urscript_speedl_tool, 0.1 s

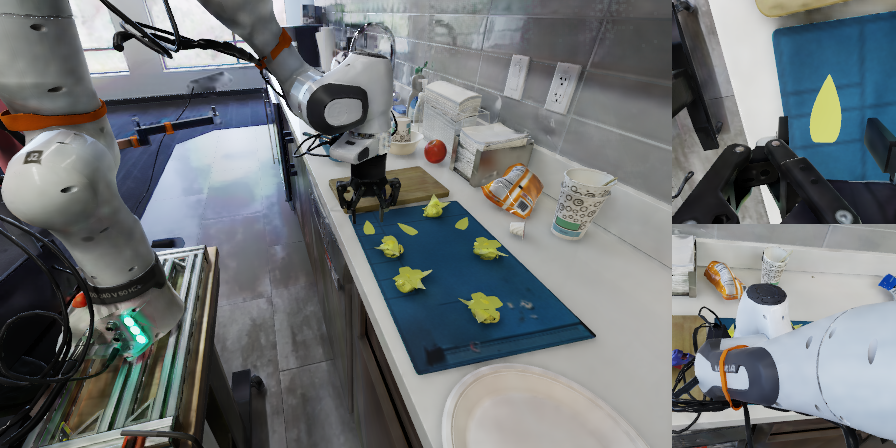R 58 417 651, 0 100 1, 100 0 3, 60. Camera 451, -2 55 83, 100 4 0

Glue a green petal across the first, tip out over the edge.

speedl(in_tool([-0.002, 0.001, 0.023, 0.00, 0.00, 0.00]), a=5)
rq_move(82)
